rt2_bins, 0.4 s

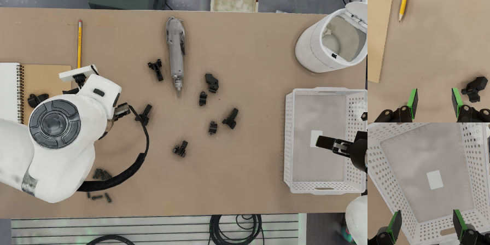R 461 -429 127, 0 0 -100, -30 -95 0, 83. L 537 153 71, 0 0 -100, 34 -94 0, 55. Camera 557 -4 803, -5 -6 -100, 0 -100 6

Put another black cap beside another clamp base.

0 128 128 128 128 128 128 0 139 220 128 128 127 175 84
